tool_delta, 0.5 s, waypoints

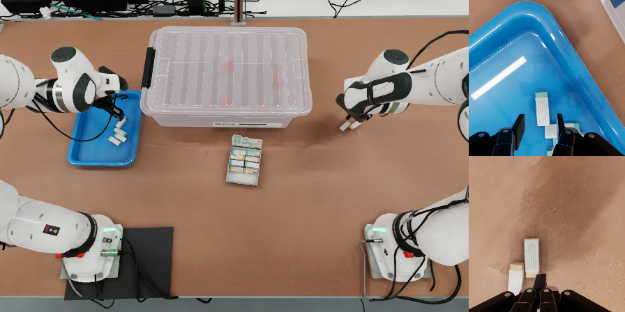R 452 1002 536, -1 100 -1, -66 0 75, 3. L -474 974 530, 2 100 -1, 82 -2 -57, 42. Camera 1040, -1 94 35, 100 1 0

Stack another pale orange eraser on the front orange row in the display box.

R532489479500499501539 L500500500500500500499
